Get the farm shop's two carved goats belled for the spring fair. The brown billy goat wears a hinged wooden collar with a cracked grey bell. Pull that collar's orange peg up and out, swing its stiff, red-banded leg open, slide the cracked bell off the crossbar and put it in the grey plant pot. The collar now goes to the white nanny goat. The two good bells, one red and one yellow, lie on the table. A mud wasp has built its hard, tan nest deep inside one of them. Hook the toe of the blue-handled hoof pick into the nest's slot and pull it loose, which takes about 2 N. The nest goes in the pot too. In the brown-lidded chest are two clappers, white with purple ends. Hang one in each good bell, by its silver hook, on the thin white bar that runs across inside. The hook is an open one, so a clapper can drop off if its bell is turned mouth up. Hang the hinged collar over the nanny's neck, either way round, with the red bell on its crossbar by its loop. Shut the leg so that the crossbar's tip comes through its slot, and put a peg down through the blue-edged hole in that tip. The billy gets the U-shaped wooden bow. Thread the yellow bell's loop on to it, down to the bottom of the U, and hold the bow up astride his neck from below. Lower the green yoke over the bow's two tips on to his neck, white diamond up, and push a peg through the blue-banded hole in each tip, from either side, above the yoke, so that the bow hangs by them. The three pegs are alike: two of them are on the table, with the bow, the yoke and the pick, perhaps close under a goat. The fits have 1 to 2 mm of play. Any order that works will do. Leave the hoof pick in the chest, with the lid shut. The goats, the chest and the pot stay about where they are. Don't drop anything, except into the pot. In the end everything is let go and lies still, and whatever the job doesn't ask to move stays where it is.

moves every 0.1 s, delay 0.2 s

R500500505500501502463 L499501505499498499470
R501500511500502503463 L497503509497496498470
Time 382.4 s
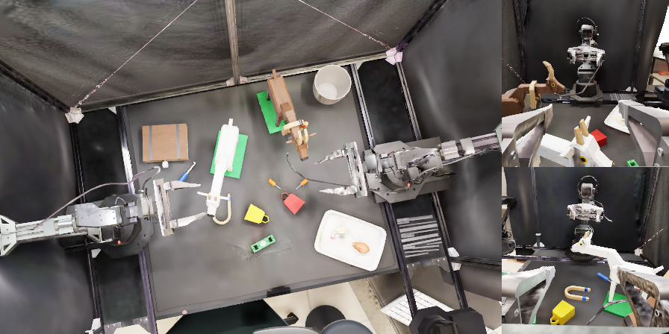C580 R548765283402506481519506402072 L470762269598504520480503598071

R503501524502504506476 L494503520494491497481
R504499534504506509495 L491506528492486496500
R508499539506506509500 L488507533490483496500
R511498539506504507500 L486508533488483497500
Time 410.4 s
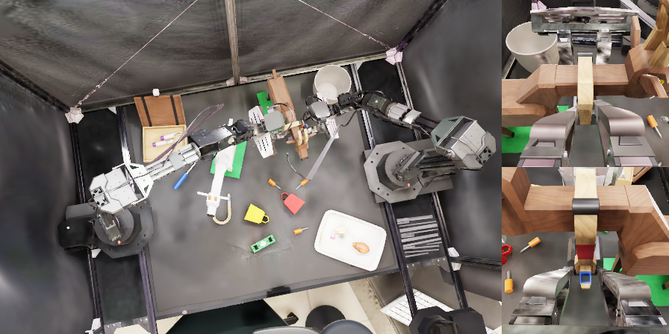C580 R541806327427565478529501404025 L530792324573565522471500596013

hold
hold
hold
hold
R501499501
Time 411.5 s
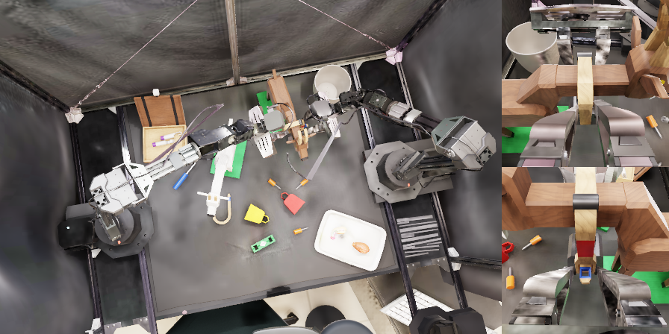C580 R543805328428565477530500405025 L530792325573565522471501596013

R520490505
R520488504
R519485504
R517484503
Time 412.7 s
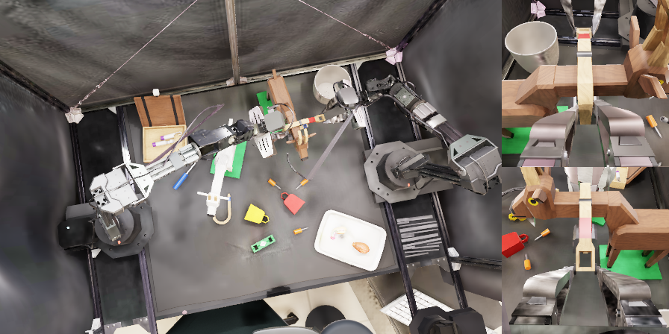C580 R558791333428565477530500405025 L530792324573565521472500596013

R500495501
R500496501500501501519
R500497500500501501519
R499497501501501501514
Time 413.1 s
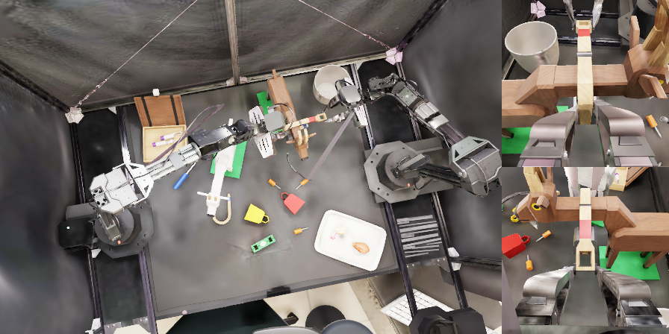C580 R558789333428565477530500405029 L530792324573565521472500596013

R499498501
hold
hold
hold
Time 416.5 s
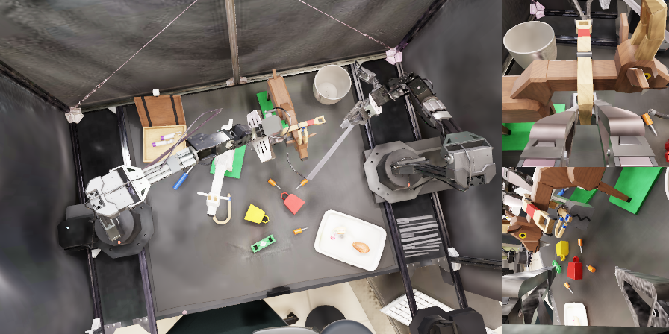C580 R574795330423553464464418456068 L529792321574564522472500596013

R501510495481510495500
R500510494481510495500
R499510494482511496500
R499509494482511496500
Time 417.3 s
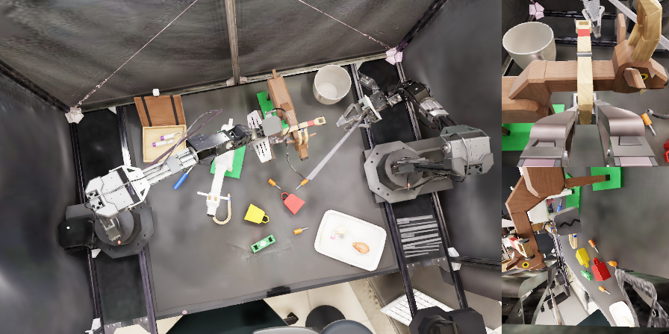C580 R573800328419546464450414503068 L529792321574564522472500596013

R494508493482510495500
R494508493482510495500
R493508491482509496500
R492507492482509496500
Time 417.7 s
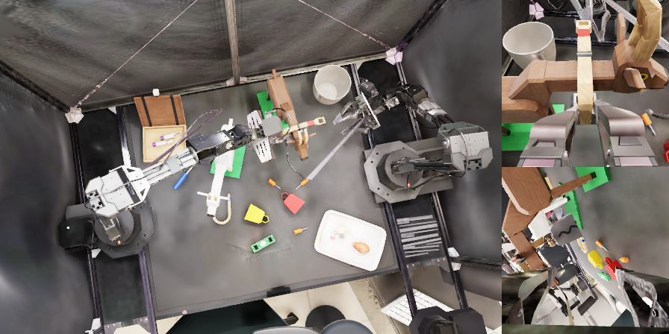C580 R571802328416543466447421532068 L529792321574564522472500596013

R491507492482509496500
R490507492482508496500
R490507492482508496500
R489507493482508496500
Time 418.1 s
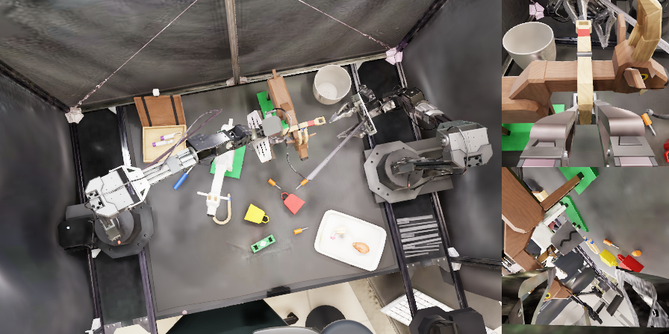C580 R569804327414540469449432552068 L529792321574564522472500596013

R488507493481508495500
R485507493480508495500
R483506493480508495500
R481506494480508495500
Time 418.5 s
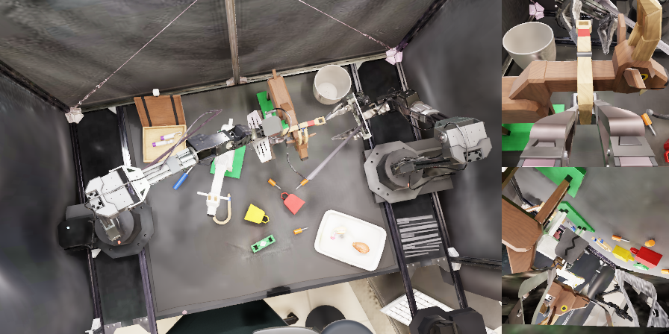C580 R563805327412538471454451574068 L529792321574564522472500596013

R480506494480508495500
R477506494481507495500
R477504495482506496500
R483503496488504497500
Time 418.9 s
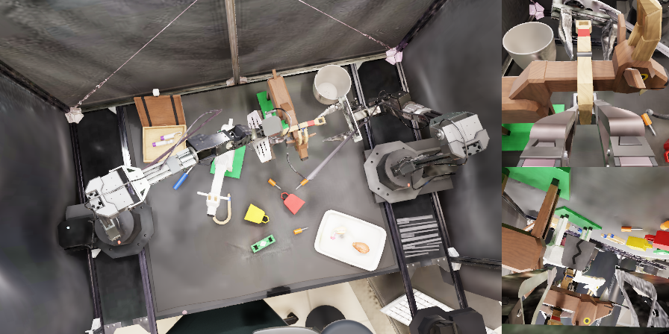C580 R556807327411536472462473588068 L529792321574564522472500596013

R486502498491503498500
R487502498492502498500
R487502497493502498500
R490502496494501498500
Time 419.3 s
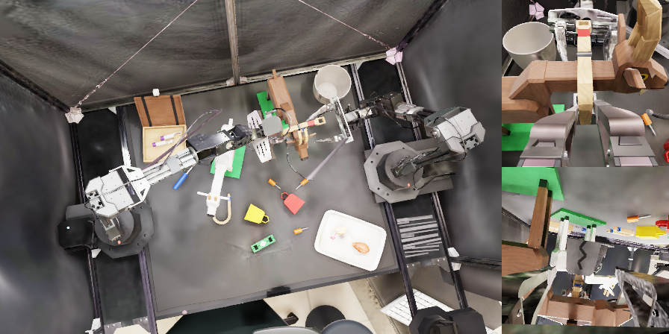C580 R550807326410535473467488593068 L529792321574564522472500596013

R491501497495501498500
R494501498496500499500
R494501496496500499500
R494501496496500499500
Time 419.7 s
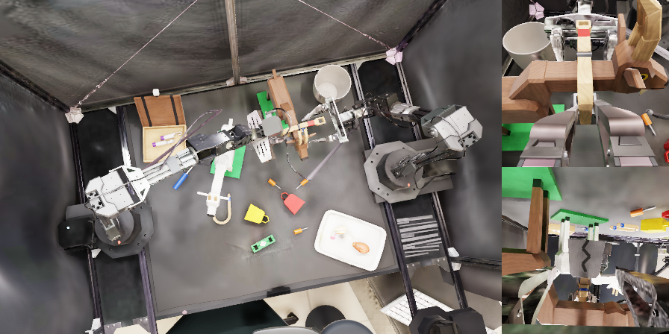C580 R547807326410535473469495595068 L529792321574564522472500596013

R493502496496500499500
R495502497
R498502497
R500501497
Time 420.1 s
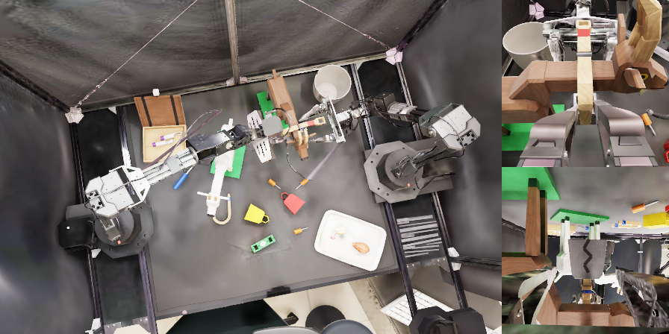C580 R544807326410534473471499596068 L529792321574564522472500596013

R500501496
R500501496
R501501496
R500501497
R500501497
R500501498
hold
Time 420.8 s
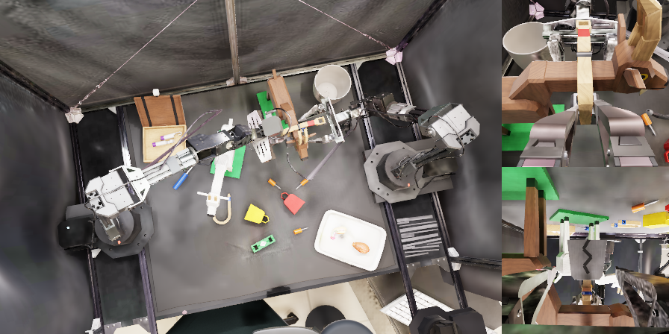C580 R544807326410534472470499596068 L529792321574564522472500596013

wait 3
R497501499
R494502498
R488503496
R485503496500500499500
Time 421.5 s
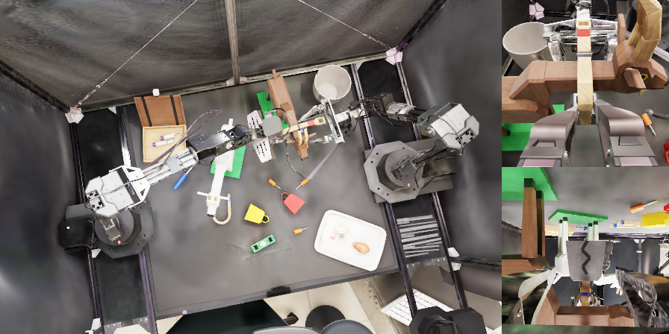C580 R544808325410534472470500595068 L529792321574564522472500596013

R485503496
R490502499
R492501499
R492501500
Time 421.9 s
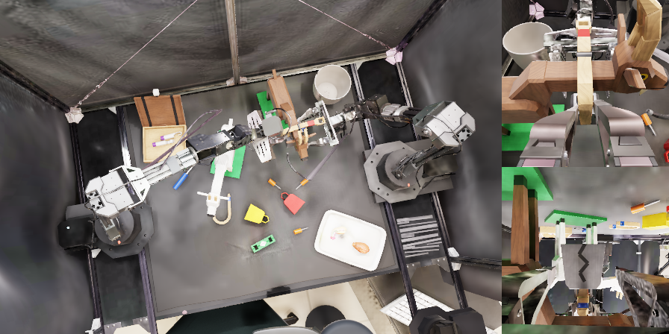C580 R539809323411535471469501595068 L529792321574564522472500596013

R491502498
R490502498
R492501499
R494500500
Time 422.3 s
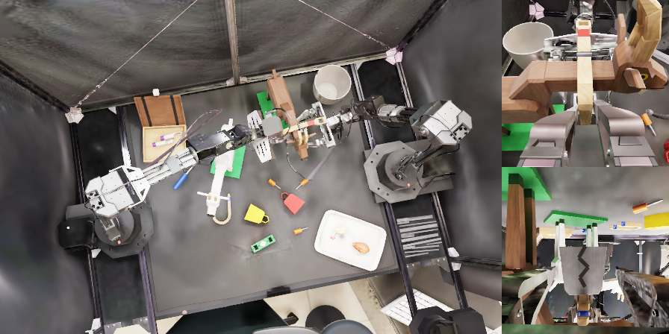C580 R537810322411535471469501595068 L529792321574564522472500596013

R495500500
R496500500
R497500501
R498499501
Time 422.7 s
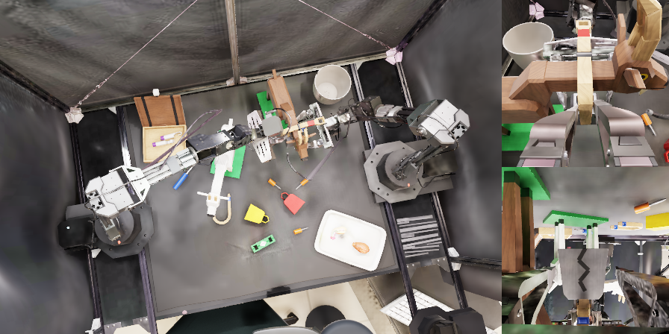C580 R536811322411535471470501595068 L529792321574564522472500596013

R499499501
R499498501
R499498501
R499499501
hold
R499499500500500500471
R499499500500500499471
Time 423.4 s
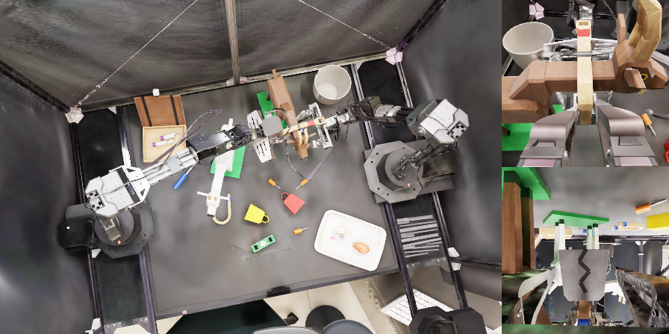C580 R535811322411535472470501595068 L529792321574564522472500596013

R500499500500500499483
R500499500500500500490
R500499500500500500490
R500499500500500500490
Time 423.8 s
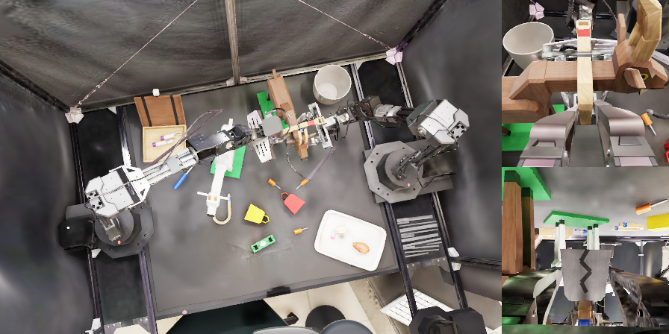C580 R535811322411536472470500595051 L529792321574564522472500596013

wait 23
R501499500
R502498501
R509498503
R515498505
R522499508
R528501508
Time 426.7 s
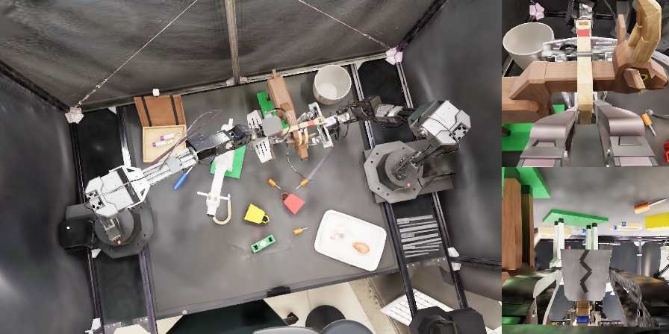C580 R536810323411536471469500595051 L529792321574564522472500596013

R531502507
R531502507
R535504509
R538504510500500497490
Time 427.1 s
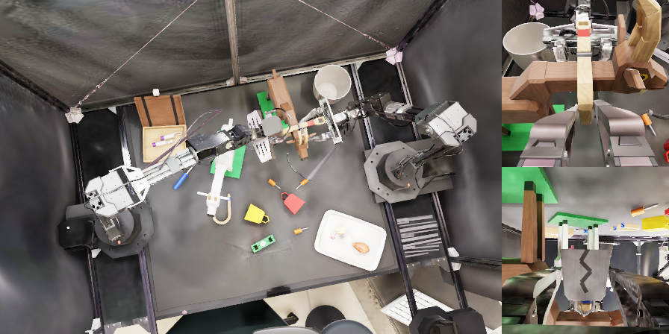C580 R546809326411536472469499595051 L529792321574564522472500596013

R541503512502500494490
R541503513503500491490
R534503511503500492490
R531496514504501491490
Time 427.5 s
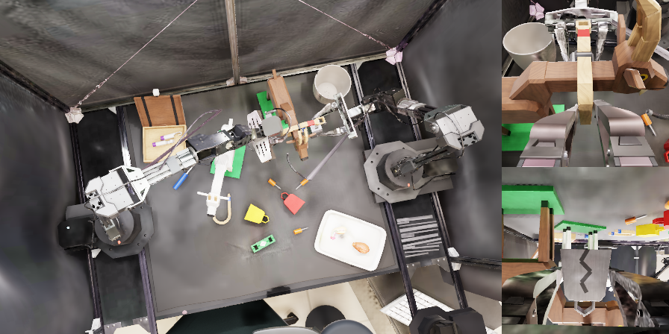C580 R559809331413541473469499595051 L529792321574564522472500596013

R531489518505501489490
R528487518505501490490
R523479524506500488490
R519470529506500486490
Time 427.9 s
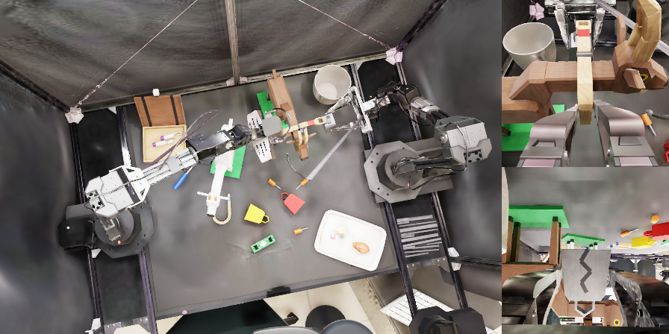C580 R568807335418551475470498595051 L529792321574564522472500596013

R512465536508499484490
R506465540508499484490
R500473540508499483490
R495480537507498483490
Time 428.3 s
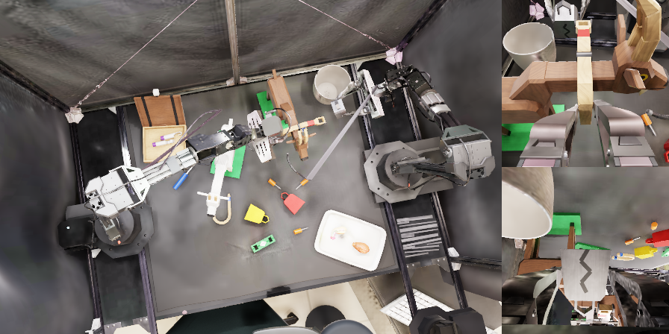C580 R574795347429568480470497595051 L529792321574564522472500596013

R493495535506498483490
R492506534505497483490
R495521533504498485490
R497530531503498486490
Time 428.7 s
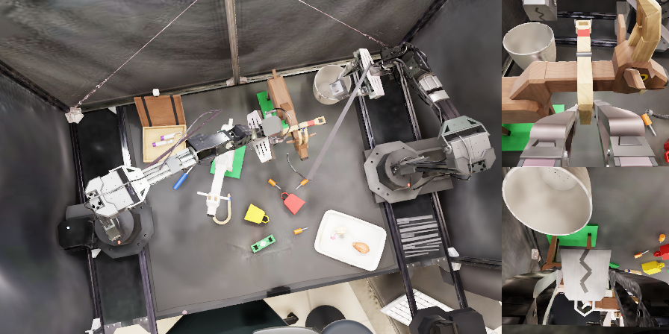C580 R572791357443580483468497595051 L529792321574564522472500596013

R499527524503499490490
R501528519502500493490
R502530516501500494490
R502530515501500495490
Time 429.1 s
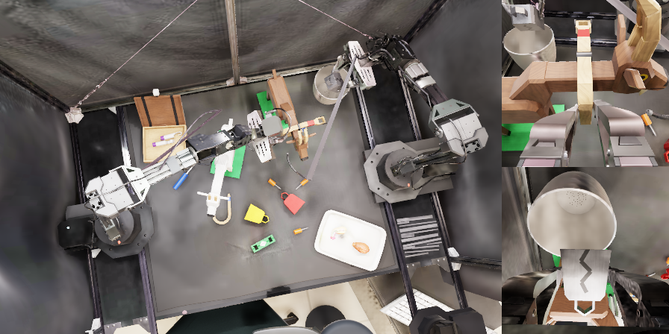C580 R571800366456589484465499594051 L529792321574564522472500596013

R501520511501499497490
R500517507
R500516505
R500517504
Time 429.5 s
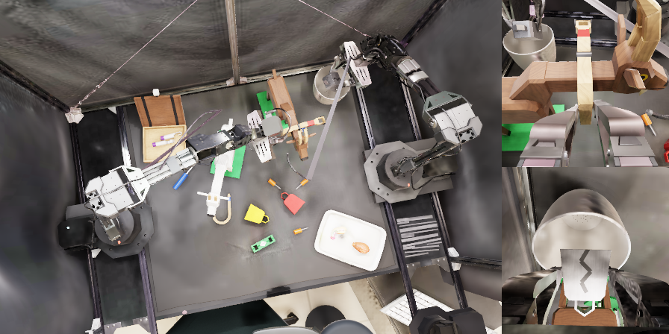C580 R571807369460590484465501594051 L529792321574564522472500596013

R501517501
R502515499
R502513500
R502513499
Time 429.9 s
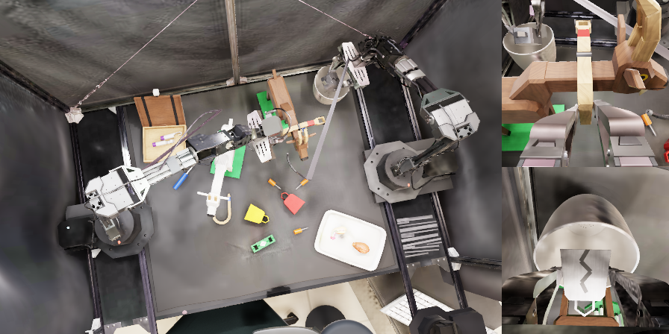C580 R571812370460590485464499593051 L529792321574564522472500596013

R501512499
R502513499
R501512499
R501508499
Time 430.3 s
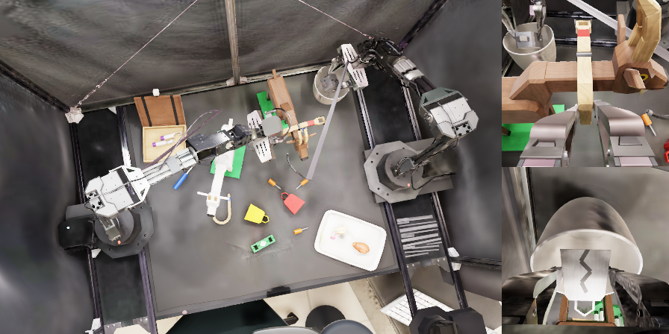C580 R571814370460590485464499593051 L529792321574564522472500596013

R502506500
R502505499500500499522
R502505499500500499522
R502505499499500499515
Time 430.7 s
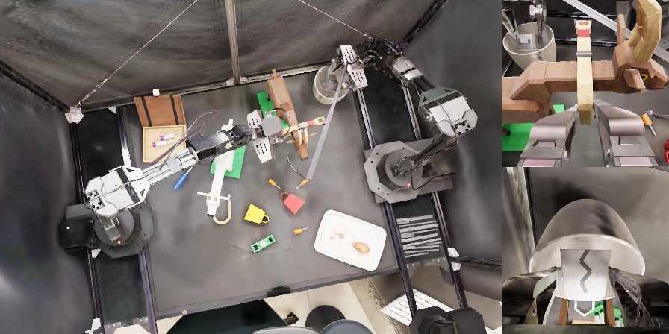C580 R571815370460590485464499593055 L529792321574564522472500596013

R502504499
R501502500
hold
hold
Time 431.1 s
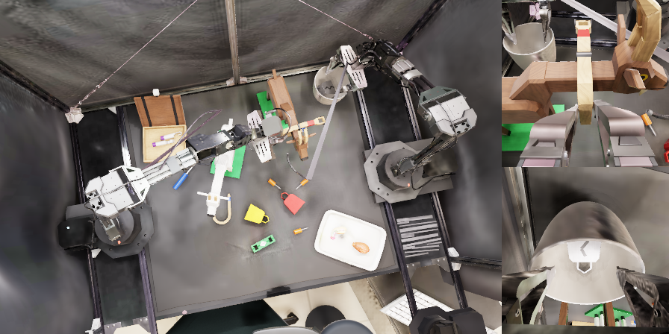C580 R571816370460591485464500593070 L529792321574564522472500596013

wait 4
R500495500
R499489500 L500501500
R500478501
R498466503
R498466504503500501500
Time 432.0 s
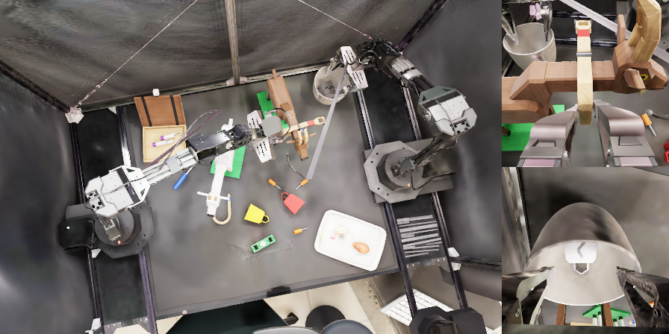C580 R572815369461591482464503593070 L529792321574564522471500596013

R499472504503500501500
R499481503 L500501500500500499521
R498488504 L500501500500500499521
R498491504 L499502500499500500517
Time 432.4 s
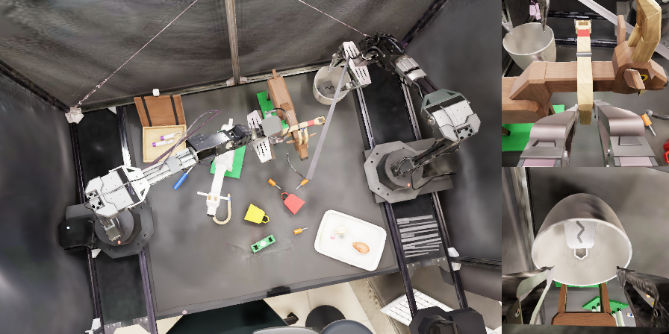C580 R572808369461591483464502593070 L529792321574563522472500596015

R499492504 L499503500
R499492504 L499503499
R498492504 L499502500
R498494503
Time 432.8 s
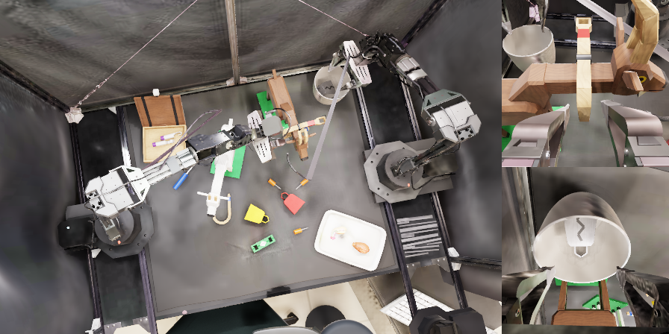C580 R572807369461591483464502593070 L529791321575563522472500596033

R499497501
R500498501 L499502500
hold
hold
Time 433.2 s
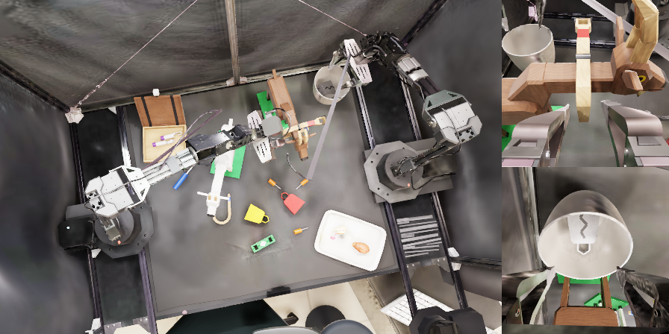C580 R572805370461591485464500593070 L529792321575563521472501596033

L496497500
L492493498
L484486494
L477477491501500500500
L476484485500502504500
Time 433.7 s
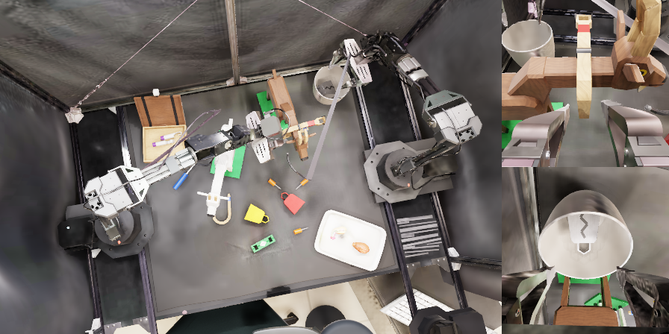C580 R572805370461591485464500593070 L527791320574564521472501596033

L478495480499503509500
L483509475497504514500
L486515470497505516500
L490519465498506518500
